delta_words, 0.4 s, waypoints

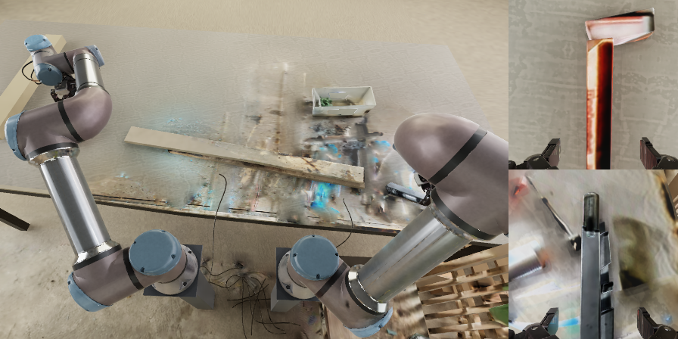R 660 933 474, 0 100 1, -41 1 -91, 88. L -760 921 897, 0 100 0, -94 0 -35, 87. Camera 976, 2 85 53, 100 -2 0

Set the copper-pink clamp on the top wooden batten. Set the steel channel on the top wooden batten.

R left 2 down 23 near 1 ccw 1 close 13 L down 26 near 1 close 28
